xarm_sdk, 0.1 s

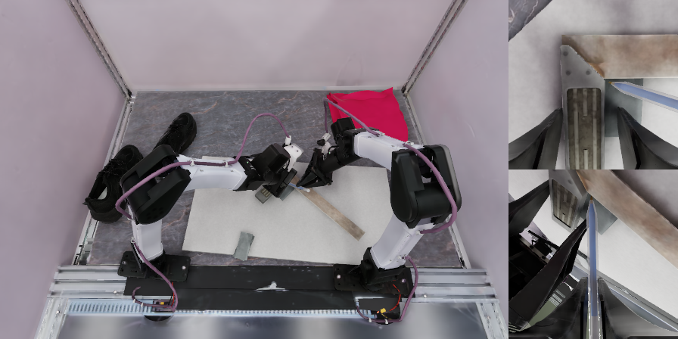R 255 -115 79, -8 68 -73, -31 -71 -63, 9. L 280 -42 33, 47 -43 -77, -66 -75 1, 50. Camera -139 -13 851, 49 5 -87, 6 -100 -3
right.set_servo_cartesian([255.4, -114.7, 79.4, -139.4, 15.2, -10.7])
right.set_gripper_position(90)
left.set_servo_cartesian([279.8, -42.3, 32.8, 179.0, -39.3, -40.7])
left.set_gripper_position(519)

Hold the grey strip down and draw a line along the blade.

right.set_servo_cartesian([250.5, -128.6, 79.6, -142.1, 18.6, -13.5])
right.set_gripper_position(0)
left.set_servo_cartesian([278.9, -41.4, 28.9, 179.1, -38.6, -40.7])
left.set_gripper_position(500)
